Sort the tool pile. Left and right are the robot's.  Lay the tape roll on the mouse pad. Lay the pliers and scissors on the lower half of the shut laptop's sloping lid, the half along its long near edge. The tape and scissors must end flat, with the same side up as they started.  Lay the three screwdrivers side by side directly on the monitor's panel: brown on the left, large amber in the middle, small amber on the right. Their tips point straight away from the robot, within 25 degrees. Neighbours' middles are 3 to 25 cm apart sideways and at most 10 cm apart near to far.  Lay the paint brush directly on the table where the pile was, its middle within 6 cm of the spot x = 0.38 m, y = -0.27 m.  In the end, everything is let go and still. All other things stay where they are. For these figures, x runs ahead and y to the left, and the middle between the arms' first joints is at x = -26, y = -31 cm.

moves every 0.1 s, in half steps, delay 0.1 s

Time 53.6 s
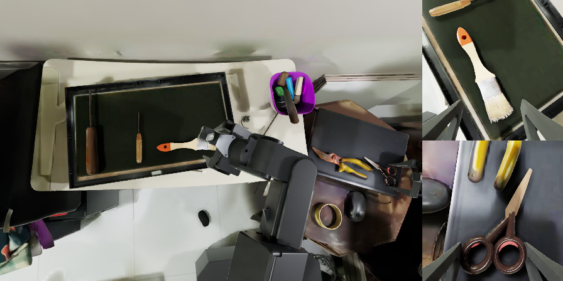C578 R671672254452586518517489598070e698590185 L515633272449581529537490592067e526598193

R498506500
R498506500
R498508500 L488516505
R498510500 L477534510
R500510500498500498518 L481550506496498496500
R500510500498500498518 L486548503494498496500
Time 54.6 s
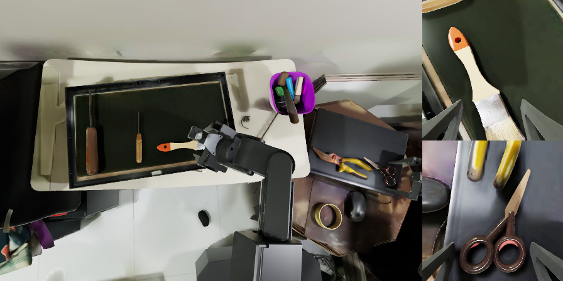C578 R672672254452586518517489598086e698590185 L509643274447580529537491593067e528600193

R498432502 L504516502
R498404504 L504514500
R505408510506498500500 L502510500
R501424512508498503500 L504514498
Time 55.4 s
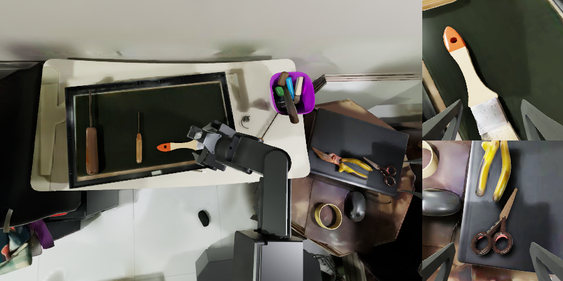C578 R670658253453586516516491598086e704585181 L508645276446579529537491593067e529600193

R504490504 L502512498498500496488
R502488504 L502512498498500496488
R504490504 L502512496498500496488
R504490504 L504512498498500496488
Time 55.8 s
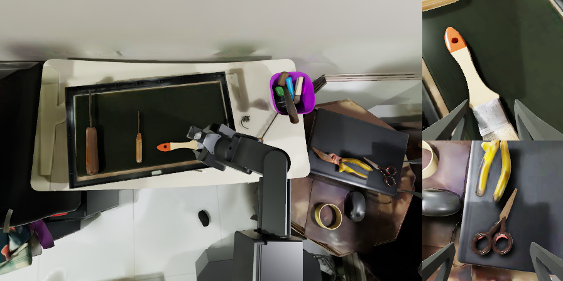C578 R670658253452586516516491598086e704585181 L508645275446579529536491593050e529600193

R504490504 L504510498498500496488
R504490504 L504510496498500496488
R504490504 L504510496498500496488
R504490504 L504510498498500496488
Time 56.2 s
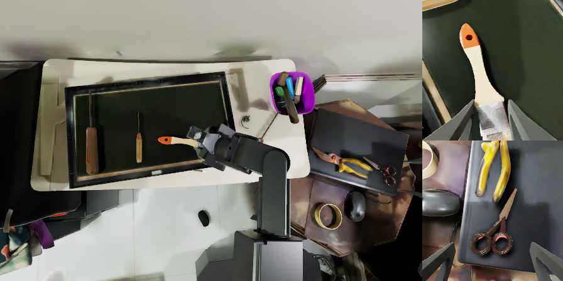C578 R670657253452586517516490598086e704585181 L508645276446579529537491593037e529600193

R504494502 L504510496498500496488
L504512494496500496488
L504510496496500496494
L502510496496500496494
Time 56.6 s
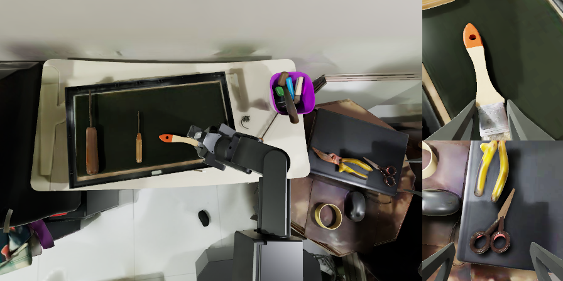C578 R671656254452586517517490598086e704585181 L508645276446579530537490592035e529600193

L509494493496504498494
L515478489498508498504
L513456489502514502500
L503434492504518504504
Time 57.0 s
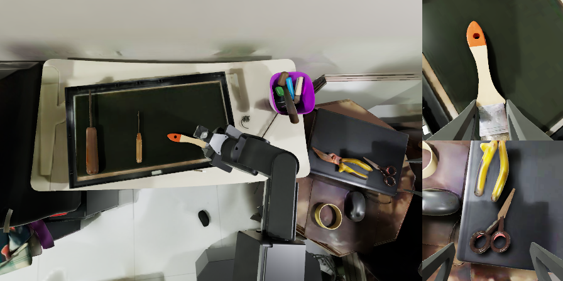C578 R671656254452586517516490598086e704585181 L514644274452583529541492591033e528601192

L490424501509514507500
L492434505509512507500e469504491
Re500490504 L498460506506508502500e488506495
Re500490504 L502492500
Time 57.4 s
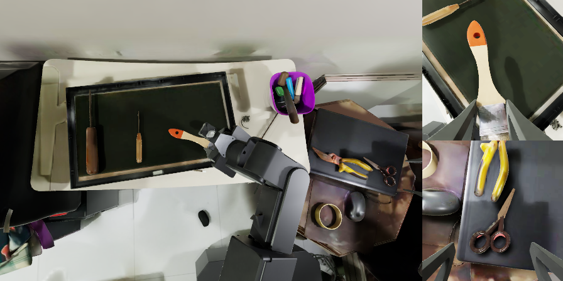C578 R671656254452586517516490598086e704585181 L515633273451580535549492587033e522602190

L494500498
R498506496 L492494499
R496506496 L490490501
R496504498 L490490503
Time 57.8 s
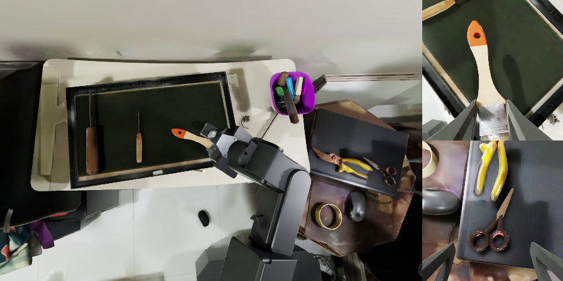C578 R671655254452586517516489598086e704584181 L516634272453581535550492586033e522603190

R496504498 L490492503
R498504498 L490492501
R498504498 L490492501
R498504498 L490492501
R498504498 L490492501
R498504498 L490492501
R498504498 L490492501
R498504498 L490492501
R498504498 L490492501
R498504498 L490494501
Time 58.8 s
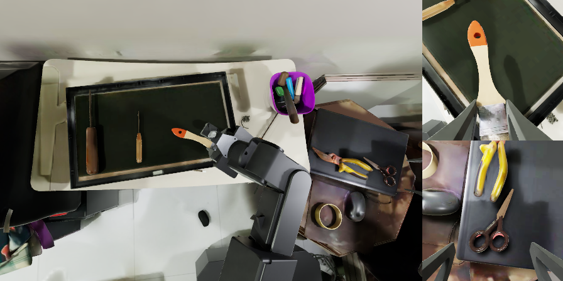C578 R671655254452586517516489598086e704584181 L516634273454581535550491586033e522603190

R498504498 L492496501
R498504498 L496496502
R498504498
R498504498
R498504498
R498504498
R498504498
R498504498
R498504498
R498504498 L510500495500508502500
R498504498 L521502490500516502500
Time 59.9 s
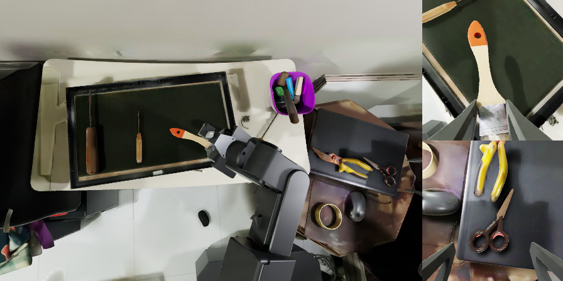C578 R671655254452586517516489598086e704583181 L515633272454582535550491586033e521604189

R498504498 L540498483502532504500
R498504498 L560504475502544502500
R498504498 L571500470504550502500
R498504498 L579496468504554502500
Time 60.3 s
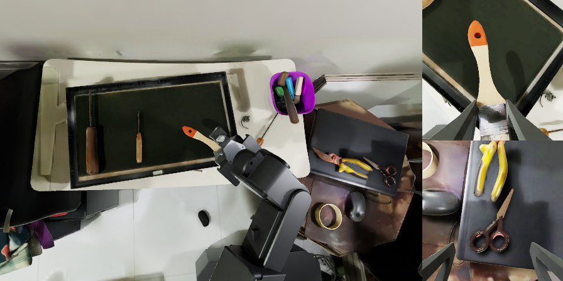C578 R671655254452586517516489598086e704583181 L523633269463582544567491573033e515608185

R498504498 L583494469504556500500
R498504498 L583498467502554498500
R498504498 L579502466502554500500
R498504498 L577504468502554500500
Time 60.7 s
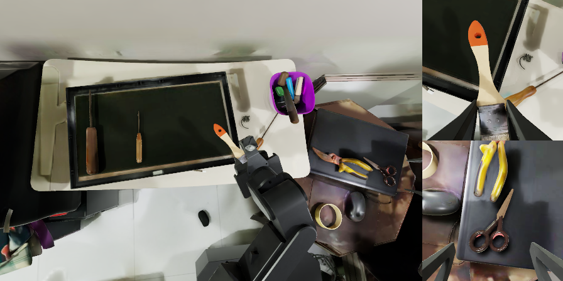C578 R671655254452586517516489598086e704583181 L537633264482581555589491544033e509614179

R498504498 L573512470502552500500
R498504498 L568514474502552500500e473504482
R498504498 L568526478500552500500e479502486
R498504498 L566532481502550504500
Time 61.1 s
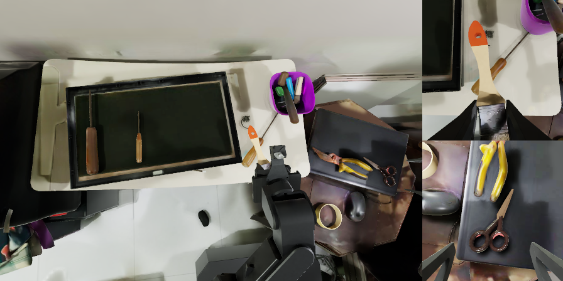C578 R671655254452586517516489598086e704583181 L551635259504581559599489507033e505617175

R498504498 L565546487498550500500
R498504498 L565558491496550502500
R498504498 L540558503498544504500
R498504498 L528556506496540504500
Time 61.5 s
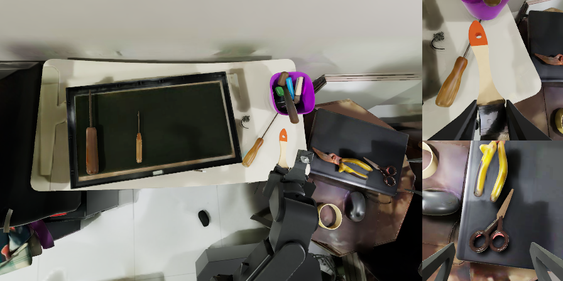C578 R671655254452586517516489598086e704583181 L566640258527579555594490469033e503617173

R498504498 L520560522496520504500
R498504498 L521560540
R498504498 L525554540
R498504498 L540544529
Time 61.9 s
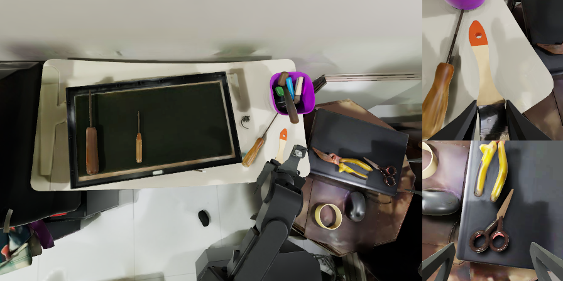C578 R671655254452586517516489598086e704583181 L567652262532580551590490458033e504616175

R498504498 L527532518
R498504498 L511528509
R498504498 L512526501
R498504498 L518528498
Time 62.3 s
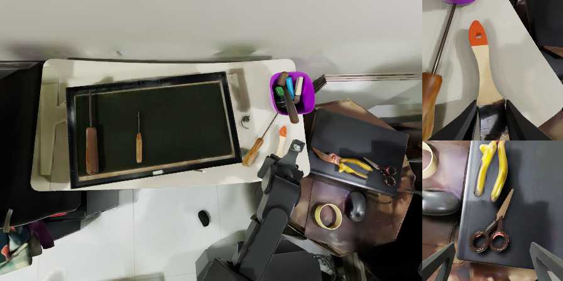C578 R671655254452586517516489598086e704583181 L569657266532580550590490458033e509616177

R498504498 L522522496
R498504498 L524512496
R498504498 L522508496498504502518
R498504498 L520508496498504502518
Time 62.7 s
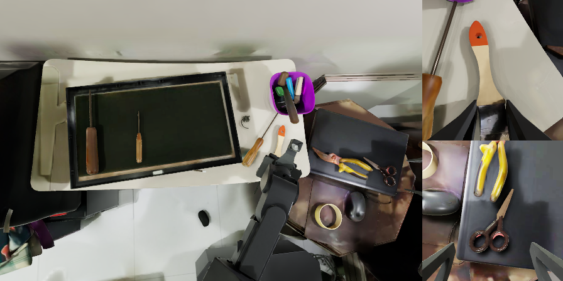C578 R671655254452586517516489598086e704583181 L569659266532580551590490458035e509616178

R498504498 L520506496500504500513
R498504498 L523506494
R498504498 L523506494
R498504498 L520504496
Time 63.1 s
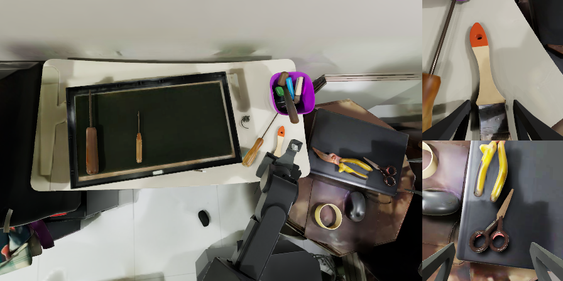C578 R671655254452586517516489598086e704583181 L569659266532580551590490458049e509616178

R498504498 L520504496
R498504498 L521484492498500506500
R498504498 L517462489495496510500
R498504498 L510432497497490518500
R498504498 L495408510498486526500
R498504498 L475422534498486524505
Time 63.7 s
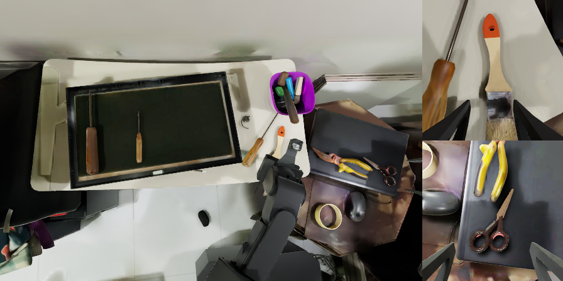C578 R671655254452586517516489598086e704583181 L564655264518586547595498468049e510614179

R498504498 L458456551498486524505
R498504498 L456498543494488520500
R498504498 L466516527493490515500
R498504498 L493512511495496508500
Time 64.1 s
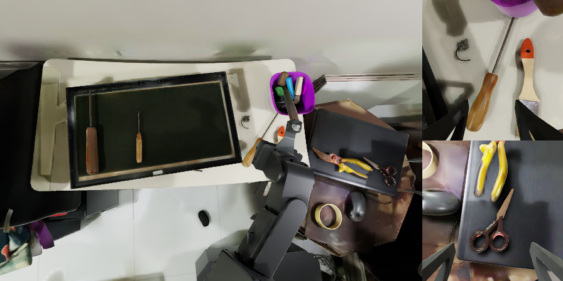C578 R671655254452586517516489598086e704583181 L554646272501588547597511477053e510605185

L514502505
R498504498 L524498502
L524496502
L522498502
L522498502
L522498502
L522498502
L522496502
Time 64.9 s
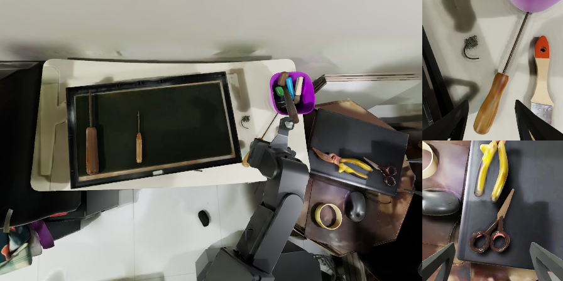C578 R671656254452586517516490598086e704583181 L552648273498589545597513479053e511604186

L520496502
L510498501
hold
hold
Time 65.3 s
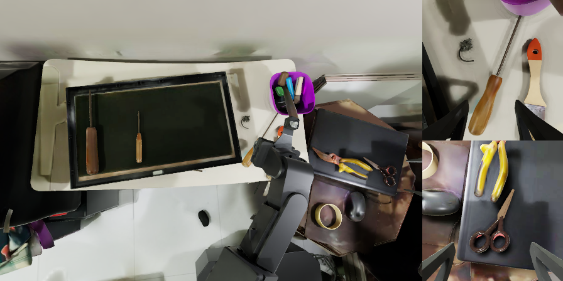C578 R671656254452586517516490598086e704583181 L555647273499589546597512478053e512604186

hold
L502506502500504500500
L501512506
L498516506500504502500
L500510504
L502510504500504500500
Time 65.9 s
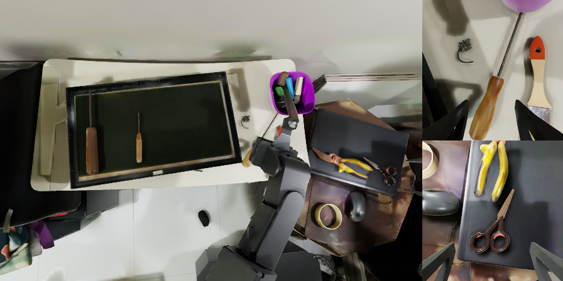C578 R671656254452586517516490598086e704583181 L554649274499589545596514475053e512604187

L503510506500506498500
L501514506
L500510504
L502508504500504500500
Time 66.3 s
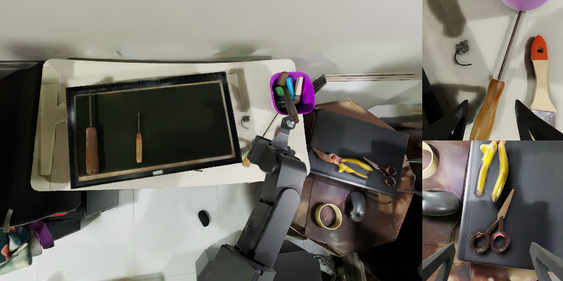C578 R671656254452586517516490598086e704583181 L554651275500589545595514473053e513604187

L505510506500506500500
L501514506498504500500
L502510504
L500510504500504498500
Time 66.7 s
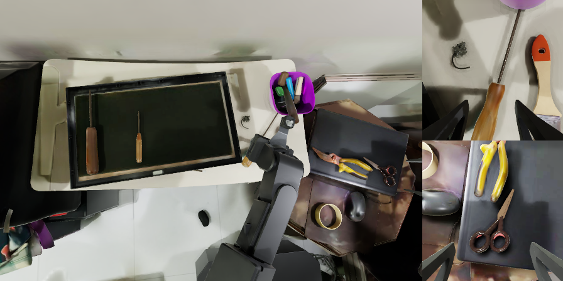C578 R671656254452586517516490598086e704583181 L554653276501589545594514470053e513603187

L501512506500506498500
L498514506498504500500
L498510506
L502508502
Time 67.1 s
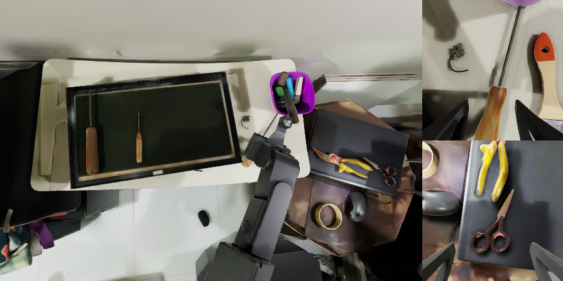C578 R671656254452586517516490598086e704583181 L553655277503589545593514467053e514603188

L504512500
L506514499
L504520496
L504522496
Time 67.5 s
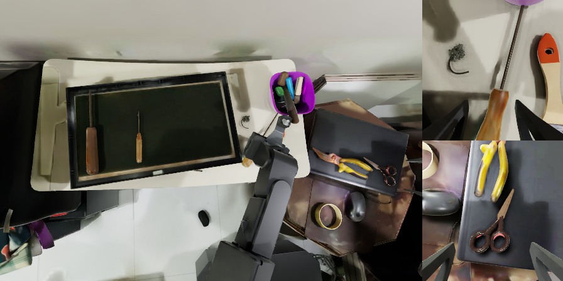C578 R671656254452586517516490598086e704583181 L553656278503589546593514467053e515603188

L504522494
L502522494
L504522496
L504524494
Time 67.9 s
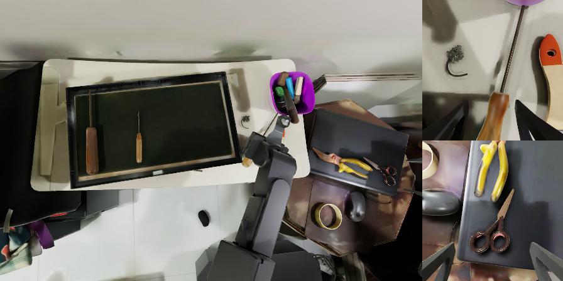C578 R671656254452586517516490598086e704583181 L553658279503589546593514467053e515603188

L505526492
L503528492
L503530490
L503532488
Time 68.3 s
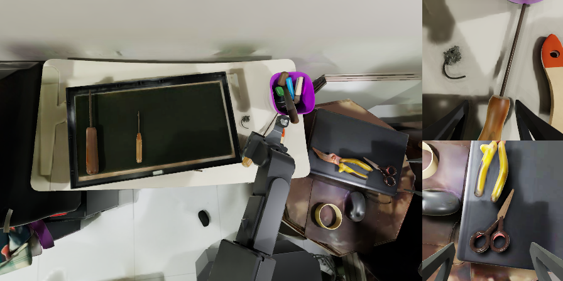C578 R671656254452586517516490598086e704583181 L553660279503588547593514467053e516603189

L500500500500500500500
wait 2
L500506498
L500506498500500500492
L500506498500500500492
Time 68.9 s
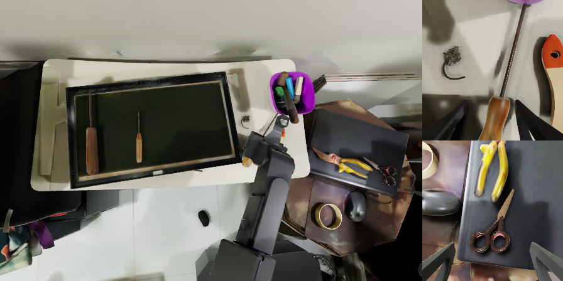C578 R671656254452586517516490598086e704583181 L553660280504588547593514467052e516603189

L500506496500500500485
L500504498500500500485
L502504498500500500485
L502502498500500500485
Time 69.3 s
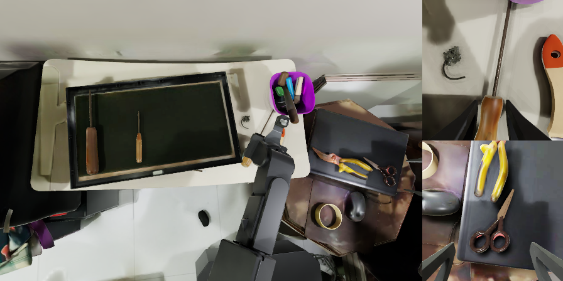C578 R671656254452586517516490598086e704583181 L553660280504588547593514467032e516603189

L502504498500502500485
L502502498500502500485
L500502498500500500492
L500504498500500500492
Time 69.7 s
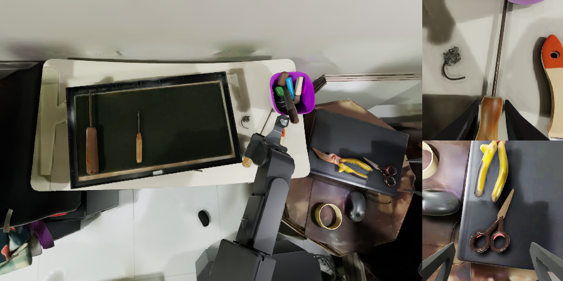C578 R671656254452586517516490598086e704583181 L553660280504588547593514467030e516603189

L500502498500500500492
hold
L503490492500490500490
L503478484500480500490
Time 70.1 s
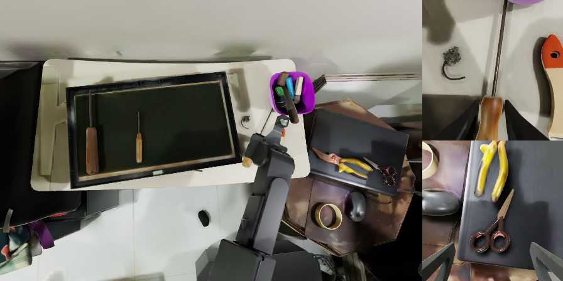C578 R671656254452586517516490598086e704583181 L553660280502588547594514469030e516603188

L516458477502476498490
L517448469502470498490
L514436471504468496490
L516430473504468496490
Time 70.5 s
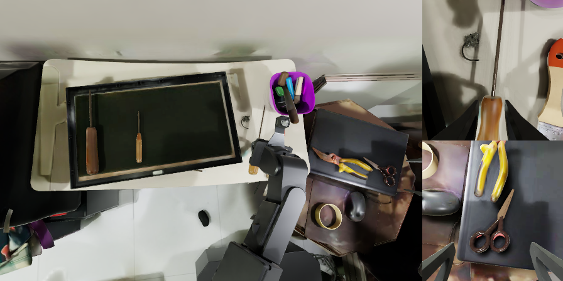C578 R671656254452586517516490598086e704583181 L552653275490589545598516491030e516605188

L514440479504476496490
L517450485504484496490
L515468493504492498490
L514478503
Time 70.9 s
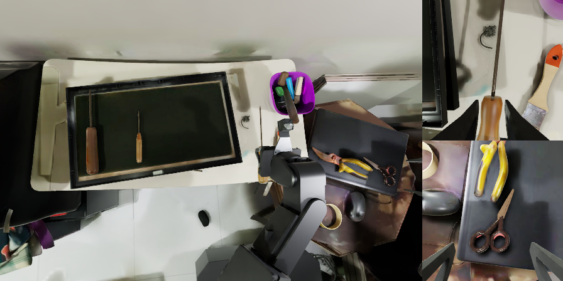C578 R671656254452586517516490598086e704583181 L552645270483589542598515509030e517605188

L510486505
L508488505
L506488502
L506488502
L506488504
L506488504
L506488502
L506488502
L506488504
L506488504
L506488502
L506488502
L506488504
L506488504
L506488504
L506488502
L506488502
L506488504
L506488504
L506488504
L506488502
L506488502
L506488504
L494468503
L480450504
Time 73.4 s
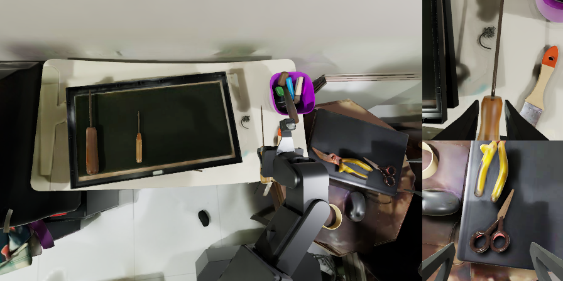C578 R671656254452586517516490598086e704583181 L553644270483589542598515509029e517604188

L443426509508500503490
L399418512509496507490
L356440512509492509490e403454480
L349462511507492507490e404462472
